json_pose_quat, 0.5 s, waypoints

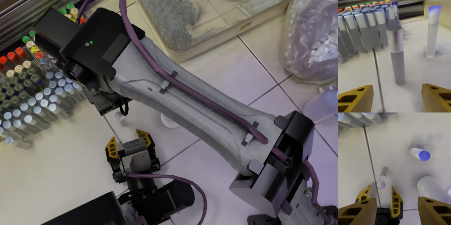R 297 86 153, 12 3 -99, 39 -92 2, 42. L 233 97 31, 96 24 -16, 22 -97 -9, 49. Camera 104 15 701, 26 -3 -97, -11 -99 0
{"right": {"position": [0.297, 0.086, 0.153], "rotation": [0.003, -0.978, -0.200, -0.064], "gripper": 0.042}, "left": {"position": [0.233, 0.097, 0.031], "rotation": [0.106, -0.759, -0.058, -0.640], "gripper": 0.049}}

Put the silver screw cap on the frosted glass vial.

{"right": {"position": [0.297, 0.085, 0.167], "rotation": [0.013, -0.977, -0.200, -0.077]}, "left": {"position": [0.226, 0.094, 0.043], "rotation": [0.090, -0.745, -0.081, -0.656]}}
